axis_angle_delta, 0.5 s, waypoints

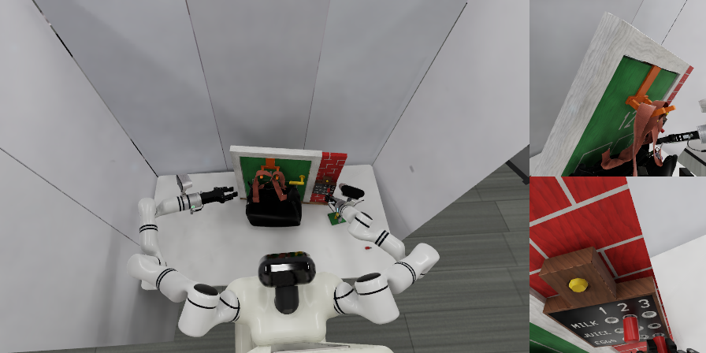R 461 -263 159, 67 9 -74, -21 -93 -30, 12. L 438 173 324, 32 -90 -30, -78 -43 45, 36. Camera -85 50 1371, 49 -1 -87, -6 -100 -2

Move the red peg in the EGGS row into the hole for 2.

right position: -0.3 -0.1 0.0; rotation: 0.12 0.98 -0.14 1.1; gripper: 0.0
left position: 0.0 0.0 0.0
